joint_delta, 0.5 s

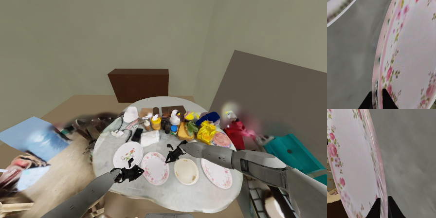R joints -50 -30 95 70 -101 -49 18, 457 34 53, -32 70 -64, 28 -58 -77, 7. L joints -7 55 -36 -96 113 31 -7, 386 224 46, 29 -67 -68, 29 -62 73, 9. Torso joints -143. Base. Camera 155 59 880, 77 0 -64, 1 -100 0

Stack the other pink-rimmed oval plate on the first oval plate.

R498468502500525503612493 L494483498514470506603491 B500500501
